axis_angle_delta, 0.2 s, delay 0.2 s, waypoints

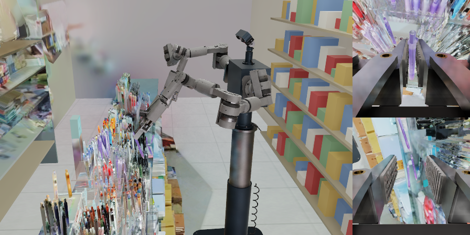R 421 -47 308, 37 -8 -92, 90 -20 38, 33. L 585 450 328, 60 1 -80, 7 -100 3, 8. Camera 556 1836 912, -10 -93 -34, -99 10 0

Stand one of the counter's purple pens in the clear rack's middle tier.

right position: 0.0 0.3 0.0; rotation: 0.99 0.02 0.12 0.7; gripper: 3.4
left position: -0.3 2.4 0.4; rotation: 0.98 -0.09 -0.19 2.8; gripper: 0.1
